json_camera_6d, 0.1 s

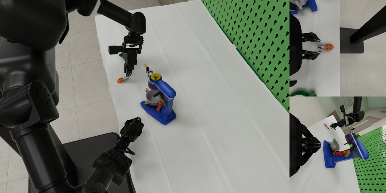R -34 116 1137, 35 -49 80, 80 60 2, 0. L -102 -140 1375, -21 76 62, -29 -65 70, 33. Camera 1050, 0 -61 -79
{"right": {"position": [-0.034, 0.116, 1.137], "rotation": [0.492, -0.635, -0.596, 0.799, 0.600, 0.020], "gripper": 0.000}, "left": {"position": [-0.102, -0.140, 1.375], "rotation": [-0.935, 0.034, -0.354, -0.288, -0.655, 0.699], "gripper": 0.033}}

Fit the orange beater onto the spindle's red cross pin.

{"right": {"position": [-0.034, 0.116, 1.136], "rotation": [0.491, -0.635, -0.595, 0.799, 0.601, 0.019], "gripper": 0.000}, "left": {"position": [-0.109, -0.122, 1.389], "rotation": [-0.933, 0.033, -0.358, -0.292, -0.651, 0.701], "gripper": 0.035}}
